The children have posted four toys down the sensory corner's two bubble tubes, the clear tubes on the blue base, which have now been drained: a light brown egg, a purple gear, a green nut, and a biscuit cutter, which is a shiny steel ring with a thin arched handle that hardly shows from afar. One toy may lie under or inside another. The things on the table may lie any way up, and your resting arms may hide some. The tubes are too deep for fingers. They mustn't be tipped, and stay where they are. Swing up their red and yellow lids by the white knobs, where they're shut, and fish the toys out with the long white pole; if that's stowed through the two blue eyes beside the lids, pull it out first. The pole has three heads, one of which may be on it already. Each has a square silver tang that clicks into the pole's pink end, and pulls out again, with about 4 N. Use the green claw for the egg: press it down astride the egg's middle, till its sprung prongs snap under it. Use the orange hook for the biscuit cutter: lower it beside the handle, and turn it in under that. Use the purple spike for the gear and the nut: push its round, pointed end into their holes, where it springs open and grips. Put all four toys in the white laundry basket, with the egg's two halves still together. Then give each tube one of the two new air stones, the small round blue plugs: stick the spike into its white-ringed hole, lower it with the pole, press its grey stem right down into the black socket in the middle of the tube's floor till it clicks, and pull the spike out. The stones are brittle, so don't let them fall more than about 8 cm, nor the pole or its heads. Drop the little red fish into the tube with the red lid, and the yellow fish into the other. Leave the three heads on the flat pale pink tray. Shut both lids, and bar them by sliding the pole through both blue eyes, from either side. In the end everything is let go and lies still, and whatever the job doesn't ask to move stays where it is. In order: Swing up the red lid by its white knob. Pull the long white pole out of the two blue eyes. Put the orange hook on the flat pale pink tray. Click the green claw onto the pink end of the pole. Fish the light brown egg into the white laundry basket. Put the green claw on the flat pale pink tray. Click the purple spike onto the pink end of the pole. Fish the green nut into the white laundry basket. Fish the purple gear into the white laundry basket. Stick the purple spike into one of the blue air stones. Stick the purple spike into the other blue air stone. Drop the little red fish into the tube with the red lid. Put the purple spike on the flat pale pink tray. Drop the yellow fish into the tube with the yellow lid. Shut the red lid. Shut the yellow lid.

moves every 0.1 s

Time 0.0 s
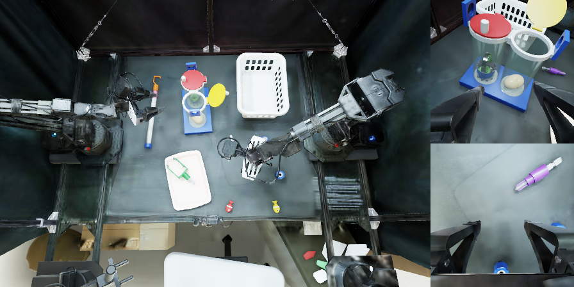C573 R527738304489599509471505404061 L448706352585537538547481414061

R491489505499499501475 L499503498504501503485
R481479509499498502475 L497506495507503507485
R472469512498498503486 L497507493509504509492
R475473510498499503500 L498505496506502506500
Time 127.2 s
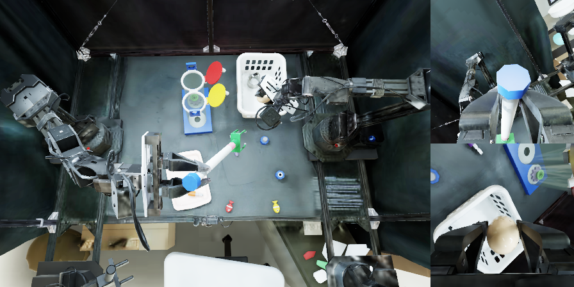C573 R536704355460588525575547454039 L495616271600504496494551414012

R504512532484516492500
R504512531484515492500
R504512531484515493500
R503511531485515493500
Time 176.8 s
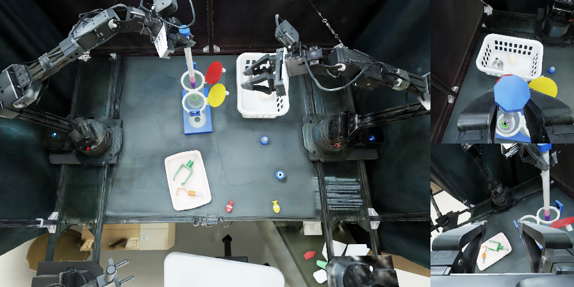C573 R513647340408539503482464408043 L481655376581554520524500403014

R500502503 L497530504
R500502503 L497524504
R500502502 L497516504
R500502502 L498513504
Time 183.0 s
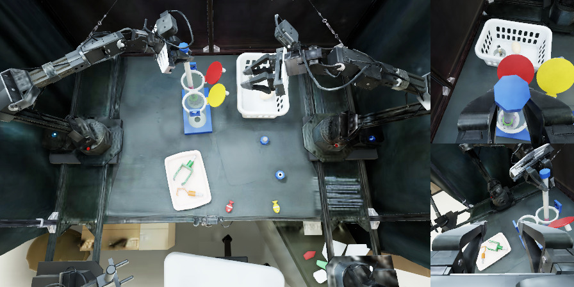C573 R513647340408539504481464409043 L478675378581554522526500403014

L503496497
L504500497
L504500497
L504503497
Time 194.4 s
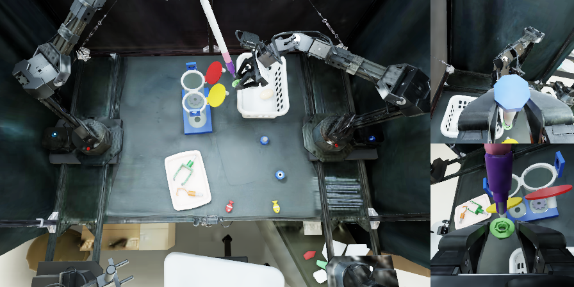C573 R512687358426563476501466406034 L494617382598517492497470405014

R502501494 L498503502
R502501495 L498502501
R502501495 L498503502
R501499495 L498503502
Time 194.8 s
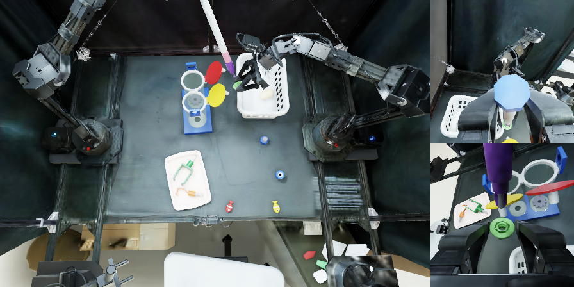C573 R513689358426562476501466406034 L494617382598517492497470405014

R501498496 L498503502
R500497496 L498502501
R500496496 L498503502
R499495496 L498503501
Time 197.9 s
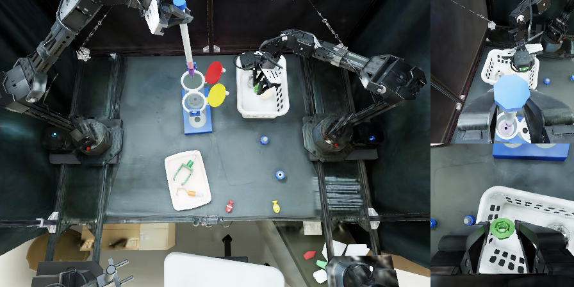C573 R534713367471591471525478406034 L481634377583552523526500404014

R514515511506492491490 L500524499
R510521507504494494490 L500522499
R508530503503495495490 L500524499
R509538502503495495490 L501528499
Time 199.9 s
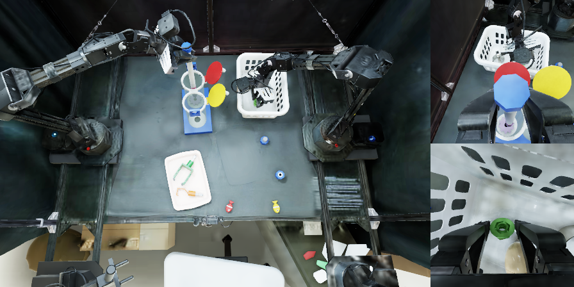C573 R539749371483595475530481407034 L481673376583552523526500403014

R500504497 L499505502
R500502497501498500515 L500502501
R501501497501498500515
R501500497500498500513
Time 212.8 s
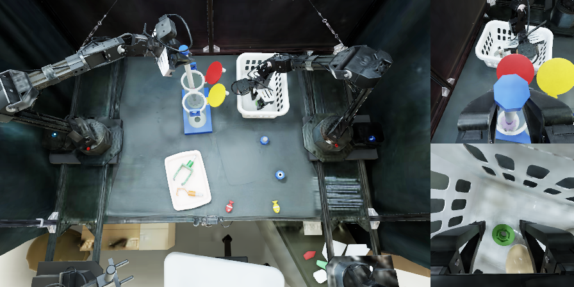C573 R539750370483595475532481407048 L478677377582552523527501404014

L501502505
L501505505
L500505504
L500509503
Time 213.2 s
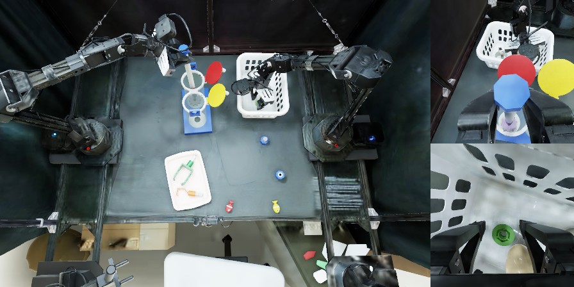C573 R539750370483595475532481407048 L478677378583551524528501404014

L500510502
L500509503
L501506503
L501505503
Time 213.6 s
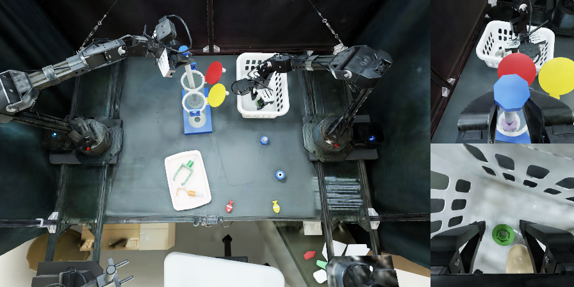C573 R539750370483595475532481407048 L478678378583551524528501404014

L501505502
L500506503
L500505503
L500506503
L500505503
L500505503
L500505503
L500505503
L501505502
L500505503
L501505502
L500505503
L500505503
L500501503
L500497503
L501492503
L501487504
L502490504
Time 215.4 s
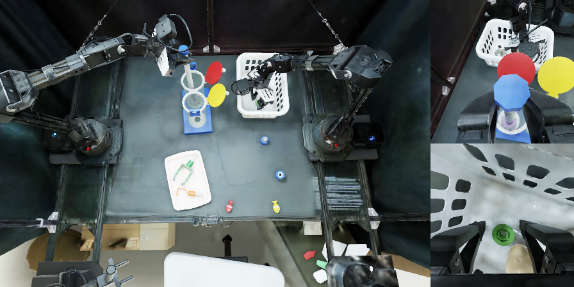C573 R539750370483595475532481407048 L478677377582552524527500404014

L502496504
L501499504
L502500504
L501502504
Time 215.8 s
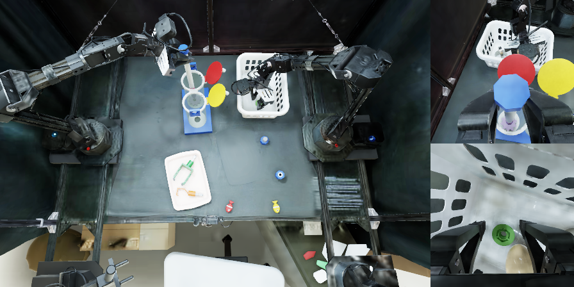C573 R539750370483595475532481407048 L478676378582552524528500404014

L501502503
L501502503
L501503502
L501503503
L500502503
L500503503
L500503502
L500503503
L500503503
L500503503
L500502503
L501504502
L501503502
L501503502
L500504502
L499505501
L498505501
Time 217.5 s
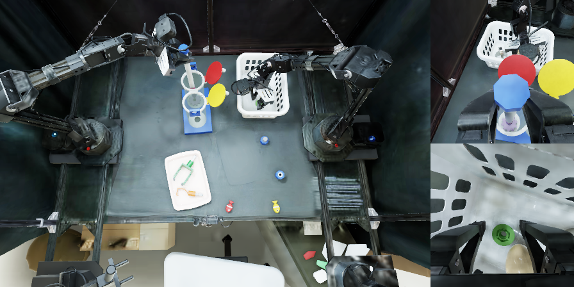C573 R539750370483595475532481407048 L478677378582551524528501404014

L498504501
L498505501
L499505502
L499505501
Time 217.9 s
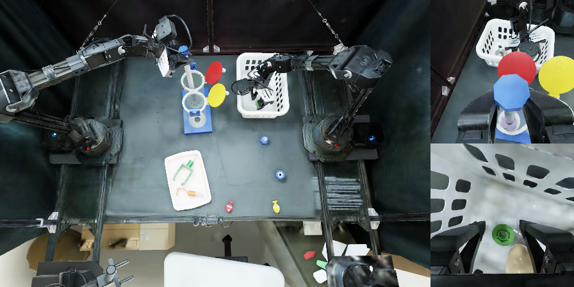C573 R539750370483595475532481407048 L478678378582552524528501404014

L499506501
L499507501
L499507501
L499506502
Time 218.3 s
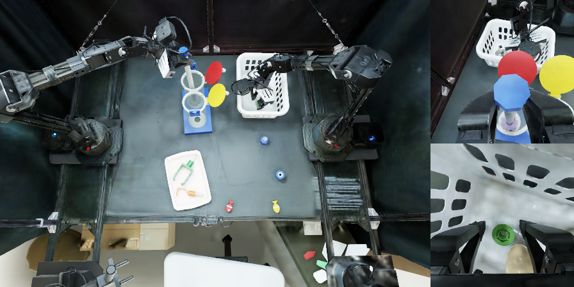C573 R539750370483595475532481407048 L478679378583551524528501404014

L499505501
L499505501
L499506501
L499505501
L499505501
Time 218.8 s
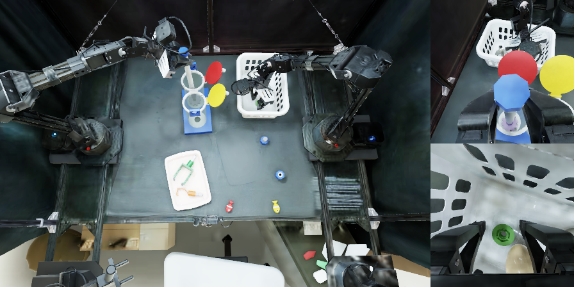C573 R539750370483595475532481407048 L478679378583551524528501404014

L499504501
L499504501
L499504501
L499504500
L499505500
L499505501
L500504500
L499505500
R499487503 L499509500
R498476506 L499513500500500502490
R497463508 L499513501
R497458507 L500513500500500503490
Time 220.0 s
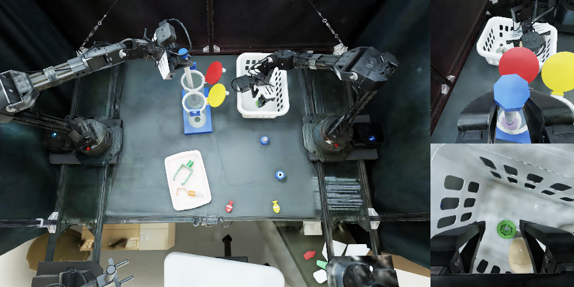C573 R539742370485595474532480408048 L477682378582551525529501404014

R497461507 L500512499
R498460506 L500509498
R498458506 L500507498
R498457506 L501505499
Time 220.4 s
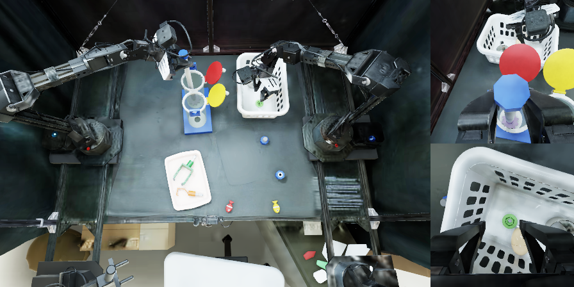C573 R539730370485595474533480408048 L477683378582552525529501404014

R496457505500503504513 L502501499
R493456503498504506513 L501497500500501500490
R491456503498505507507 L502494500
R488456502496506509500 L503487500
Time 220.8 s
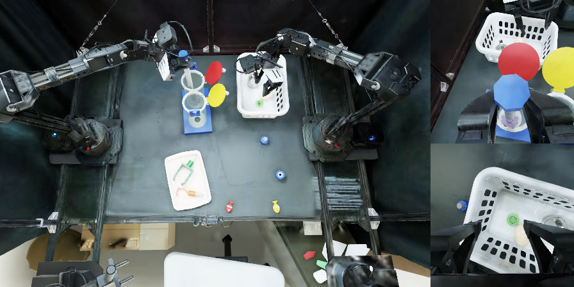C573 R537714370479593471531478407059 L477683378581553524528501404014

R486455501494508512500 L502483501
R487460501494507511500 L502481502
R487460502494508512500 L503479501
R485458501494508513500 L505476500
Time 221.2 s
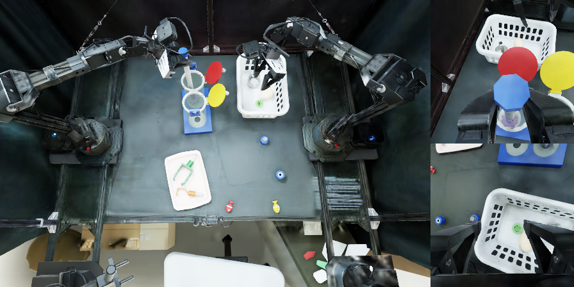C573 R534703369467588466527474407059 L477680378581554524528501404014

R487462502495507512500 L505478500
R487461501494507512500 L508476499
R485458501494508513500 L511473496502500499490
R487462502495508512500 L512477495
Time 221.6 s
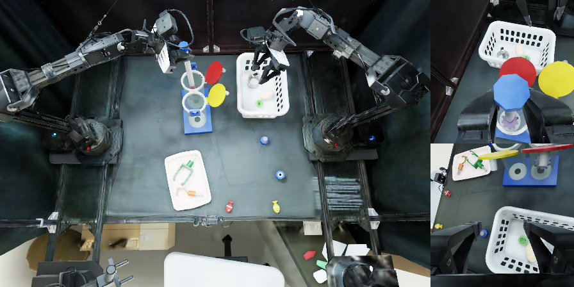C573 R530689368451579463522470407059 L479673378581553525529501404014

R486458502494508514500 L509467496
R484451500492509516500 L507456498
R482445500491510517500 L505448499
R481445500491510517500 L503446499
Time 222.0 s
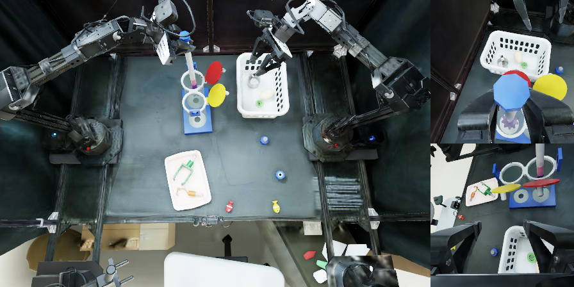C573 R525674366435565461518463409059 L480660377581553526529502404014

R487462501494507512500 L503449498
R493479502498504507500 L503455499
R497490504500502503500 L502462498
R498493504 L502475498
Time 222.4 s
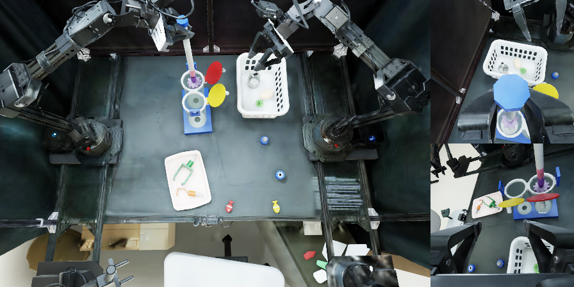C573 R523668366430559461517460410059 L481647378581553526529502404014

R498495504 L502480498
R498495504 L502479499
R497495504 L502479498
R498495504 L503482498
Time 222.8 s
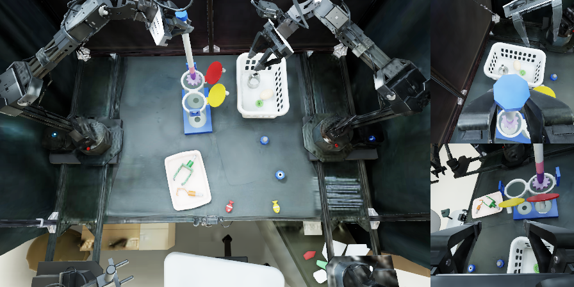C573 R523668366430559461517460410059 L481641378581553526529502404014

R498495505 L502485498
R498494504 L502487498
R498494504 L502487499
R498495504 L502488499
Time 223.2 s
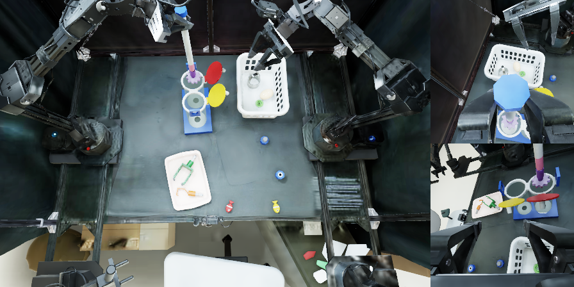C573 R523668366430559461517460410059 L481638377581553526529503404014

R498494504 L502488499
R498494504 L502488498
R497495504 L501491498
R498495504 L501493498
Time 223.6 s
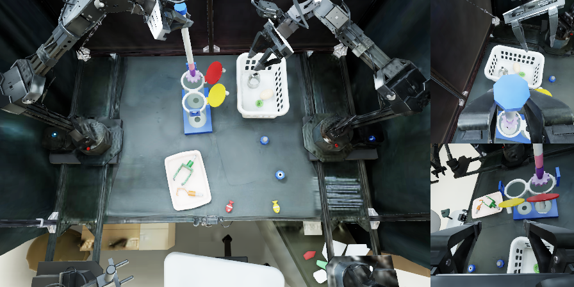C573 R523668366430559461517460410059 L481637377581553525529502404014

R498495504 L502495498
R498495504 L502494498
R498495504 L502494499
R498494504 L502494498
R498495504 L502495498
R498495504 L502495498
R498495504 L501495498
R497495505 L502495499
R498495504 L502495498
R498494504 L501495499
R497495504 L501495498
R498495504 L501495498
R498495504 L502477499499501499490
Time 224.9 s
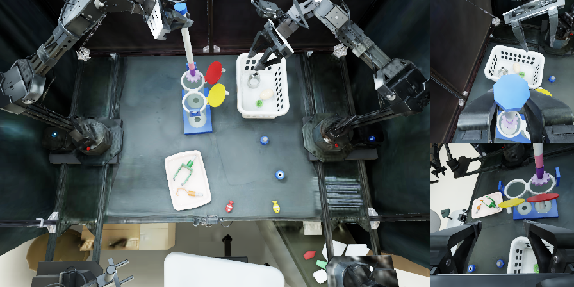C573 R523668366430559461517460410059 L481636377581553525528502404014

R498495504 L504459498498502498490
R497495504 L509454500494503493490
R498495504 L512458503490503488490
R498497503 L515467508488502485490
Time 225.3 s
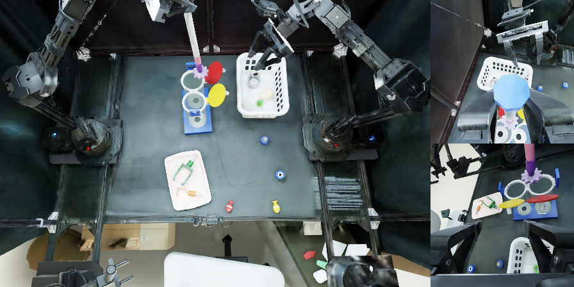C573 R523667366429559461517461410059 L485623378586548518525492403014

R498498504 L516472509488502484490
R499497503 L516480507489502485490
R498497503 L514486505491502487490
R498498504 L511491504493502489490
